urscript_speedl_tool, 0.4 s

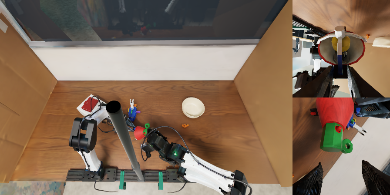R 27 810 296, -28 61 74, -63 -70 33, 62. L -96 873 345, 87 42 -27, 26 9 96, 20. Camera 1017, -1 83 55, 100 1 0

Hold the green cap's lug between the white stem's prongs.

speedl(in_tool([0.002, -0.001, 0.001, 0.00, 0.00, 0.00]), a=5) # right
rq_move(92) # right
speedl(in_tool([-0.004, -0.005, -0.001, 0.02, -0.02, -0.23]), a=5) # left
rq_move(255) # left
